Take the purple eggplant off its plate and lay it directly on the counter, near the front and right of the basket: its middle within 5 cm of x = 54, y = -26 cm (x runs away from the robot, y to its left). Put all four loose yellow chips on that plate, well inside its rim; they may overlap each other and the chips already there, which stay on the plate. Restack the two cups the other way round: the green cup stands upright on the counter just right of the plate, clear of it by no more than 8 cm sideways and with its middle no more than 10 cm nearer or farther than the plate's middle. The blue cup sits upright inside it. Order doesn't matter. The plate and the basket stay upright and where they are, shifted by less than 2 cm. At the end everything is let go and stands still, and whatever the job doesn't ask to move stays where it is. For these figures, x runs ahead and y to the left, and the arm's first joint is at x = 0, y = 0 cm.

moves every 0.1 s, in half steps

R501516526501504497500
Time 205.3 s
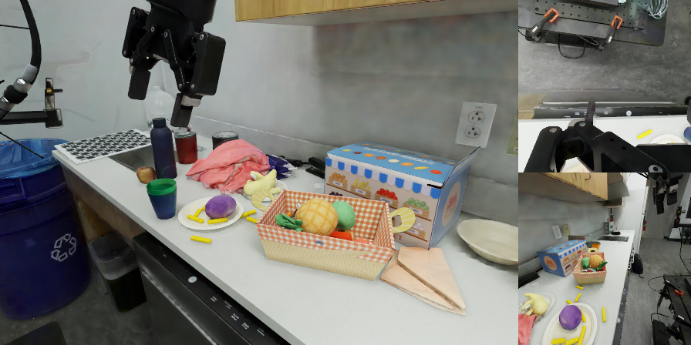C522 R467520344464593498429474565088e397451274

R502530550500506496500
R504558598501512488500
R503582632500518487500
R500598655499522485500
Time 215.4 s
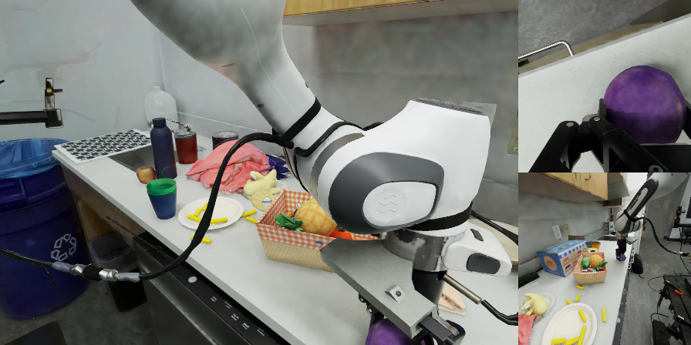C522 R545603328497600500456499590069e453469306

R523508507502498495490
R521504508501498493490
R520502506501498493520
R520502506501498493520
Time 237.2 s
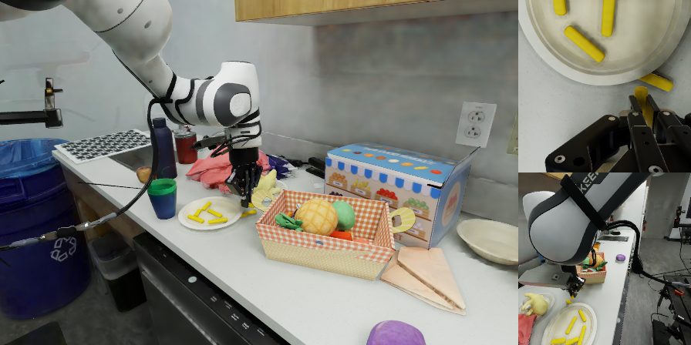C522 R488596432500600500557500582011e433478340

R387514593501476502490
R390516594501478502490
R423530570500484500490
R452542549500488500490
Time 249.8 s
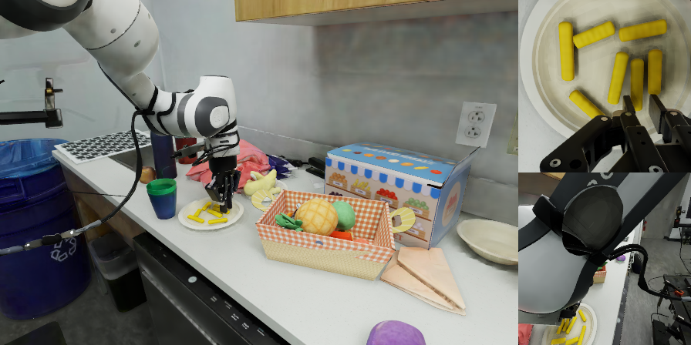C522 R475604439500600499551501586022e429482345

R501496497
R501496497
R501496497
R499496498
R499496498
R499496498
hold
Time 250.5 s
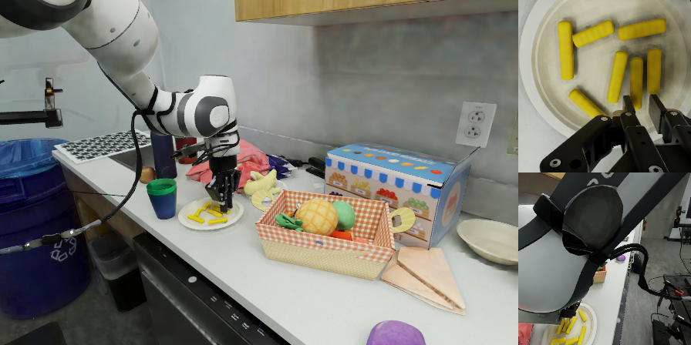C522 R476603439500600500551500586022e429481345

hold
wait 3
R502484499
R502468499
R514446493497504493500
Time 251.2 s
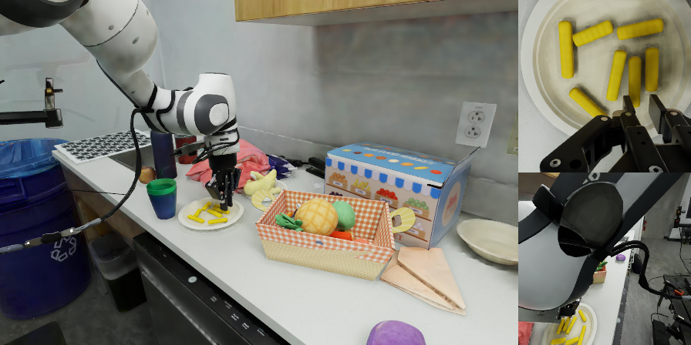C522 R476601439501600500551499586022e429480345

R526430485491508486500
R561446469478518473540
R588468456468528460540
R613490453459534451538
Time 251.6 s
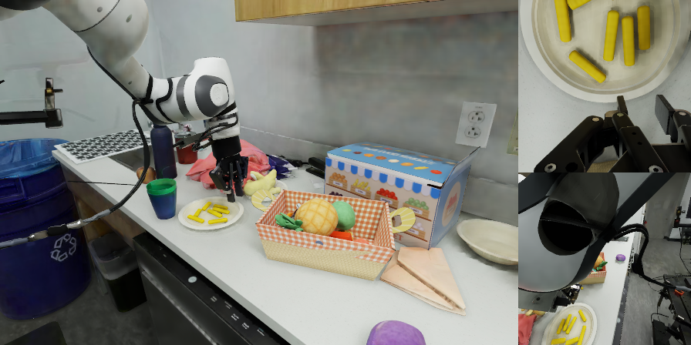C522 R485593434514598491558499582039e426479344

R627504455453538447528
R627522464454536449520
R626536471455532453511
R593548487468522466500
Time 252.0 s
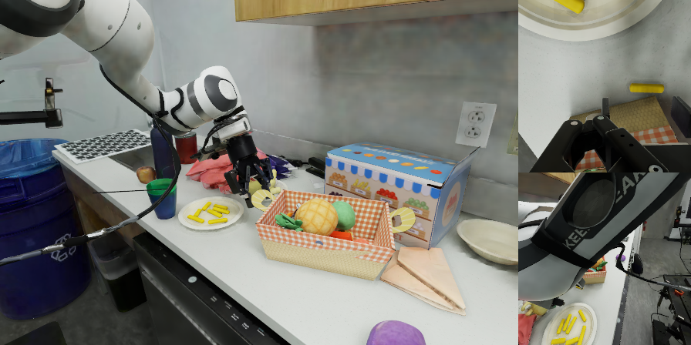C522 R502594424532588466571501570063e424487351

R563552497482512480500
R535538508490504489500
R518518509493502494500
R510504513
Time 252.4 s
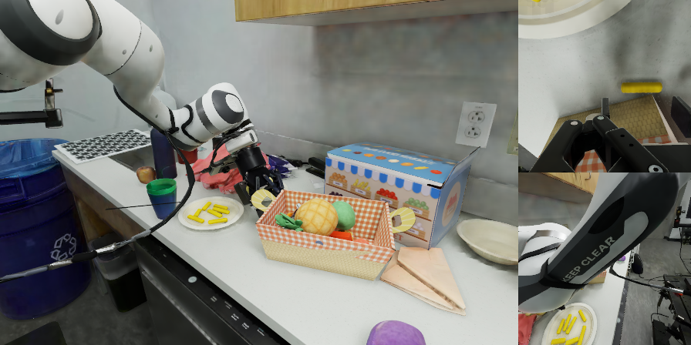C522 R507599423536585461574500568063e426495356

R506498513
R504500509
R503504507
R503508507
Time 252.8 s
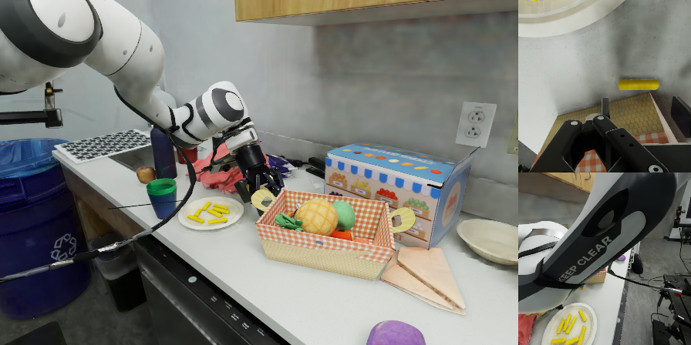C522 R507599424536584460574500567063e426496356

R503508507
R504506505
R504502503
hold
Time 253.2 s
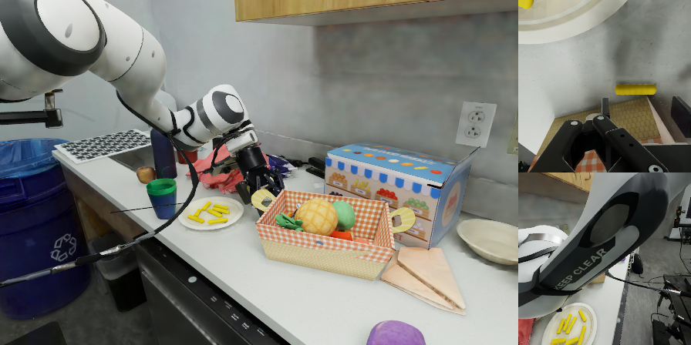C522 R508600425537583459574500567063e426498357

R499496498
R499496498
R498498496
R496498497
R496498497
R495498498
R495498498
R495498498
R501510493501502502500
R507520486501504502500
R511532481
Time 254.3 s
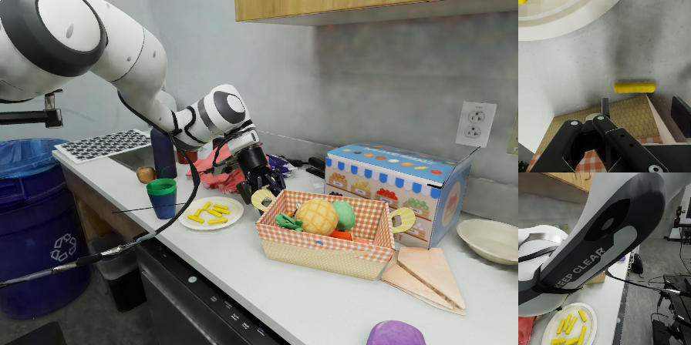C522 R509600424537583458574501567063e427498357

R514542478
R513542485
R508538494
R506530504
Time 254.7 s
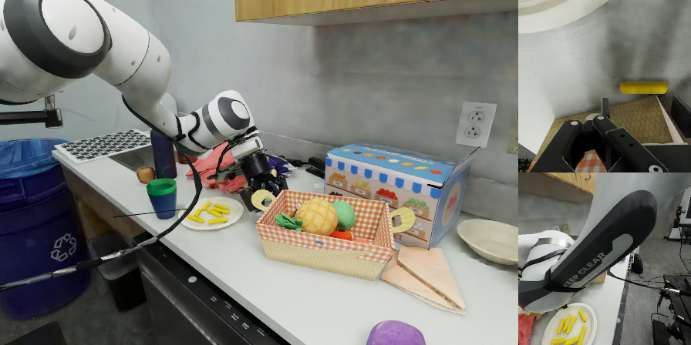C522 R510603420535583456575502566063e428499357

R503524507506500499500
R502520510506500499500
R502518510506500499500
R502518510506500499500
R502518510506500499500
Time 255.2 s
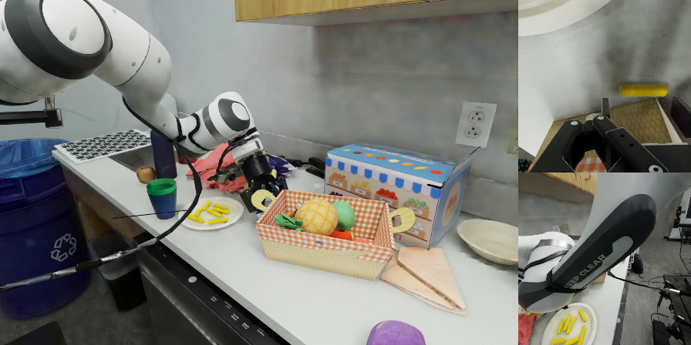C522 R511604420536583457575502566063e428499357

R502516508
R500512504
R499506503
hold
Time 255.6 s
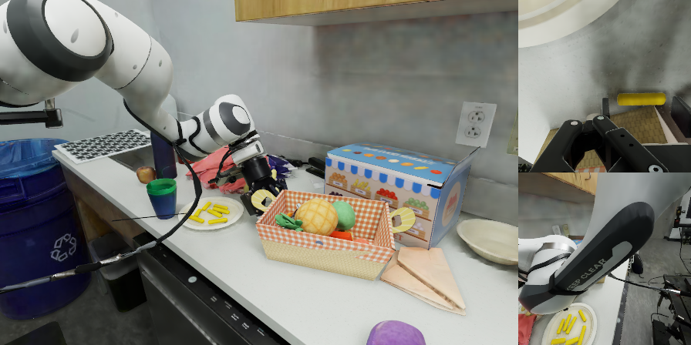C522 R511606421536584459575500566063e428500357

hold
hold
hold
R500498500500500500460
R502498499500500500460
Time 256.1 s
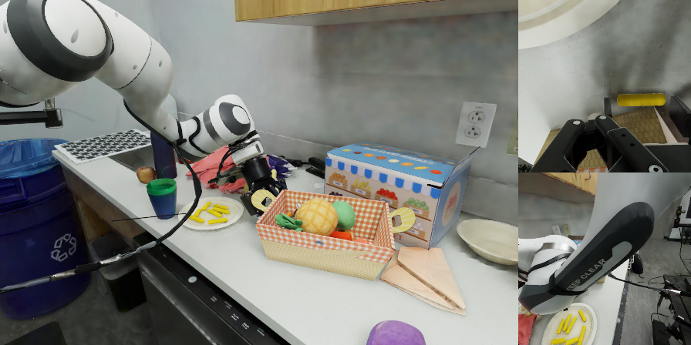C522 R511606421536584459575500566055e428500357

R502498499500500500460
R500498500500500500460
R494486507500500500460
R488472512500500500460
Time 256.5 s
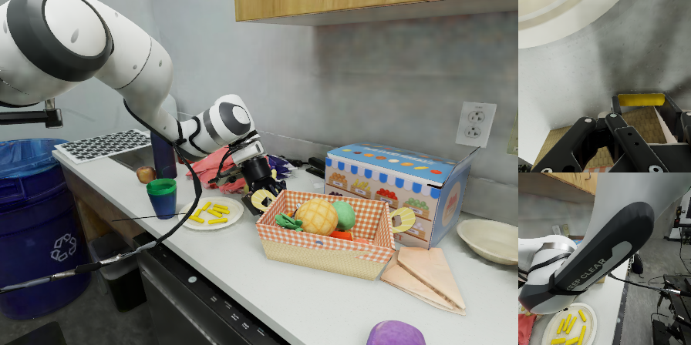C522 R511606421536584459575500566045e428500357

R480450523500500500460
R470432530
R468432526
R469440519
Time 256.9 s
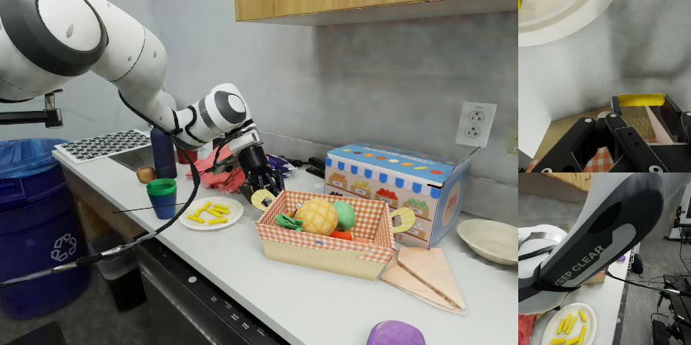C522 R509599426537584461575498566045e427498357

R477460507
R486478498495500503490
R490488494495500503490
R491492491495502503490
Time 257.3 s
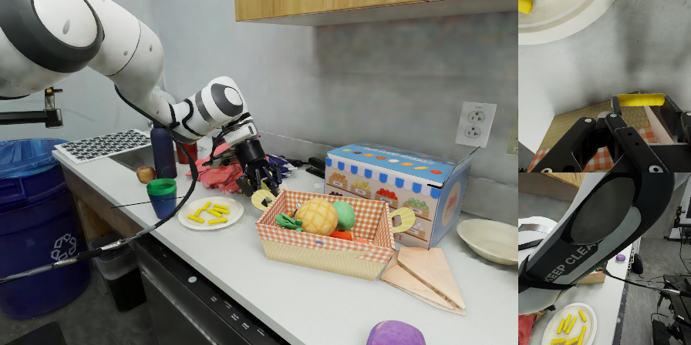C522 R507596427537585461575498566045e426497357

R491492491495502503490
R491492491495500503490
R493492494
R495492498
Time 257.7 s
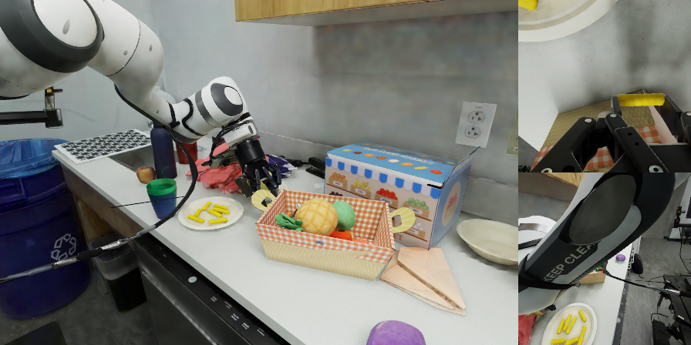C522 R507596426536584460575499566045e426497357

R496494500
R496496502
hold
hold
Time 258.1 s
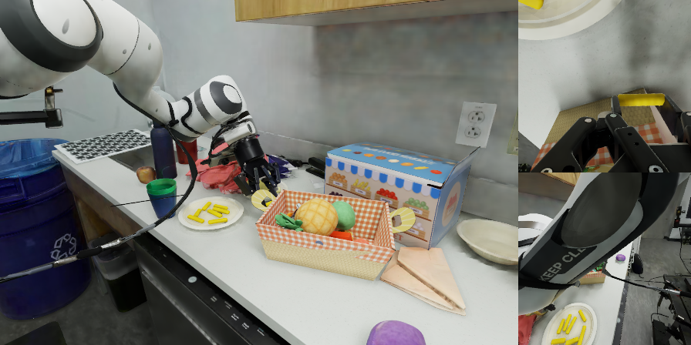C522 R506595426536584459575500566045e425496357

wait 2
R486502502504486505490
R470502507509470509490
R438502514516440519490
R411500513522414527490
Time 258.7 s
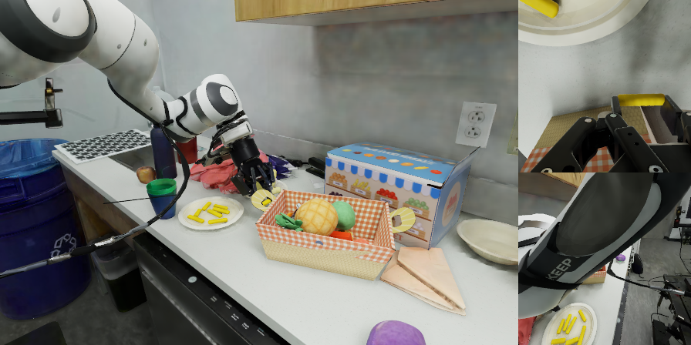C522 R502596430536588469562502578045e424492354

R386496507522396536490
R370492497520388542490
R368490492515384546490
R372490492510384549490
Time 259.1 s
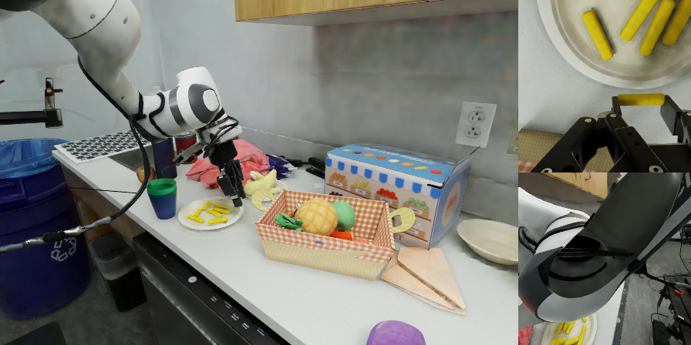C522 R484596434525597494511504599045e424477344

R384494493504390547490
R395498499500396542490
R421516502498416532490
R441534501496434524490
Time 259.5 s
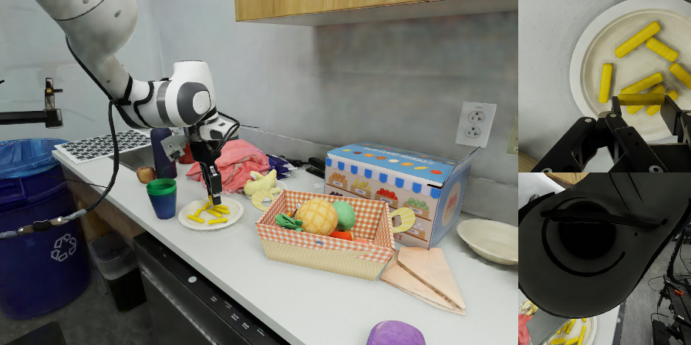C522 R467595435505600501460501592045e428472337

R467544496496460515490
R488550497497480508490
R501546497500492504490
R508538498
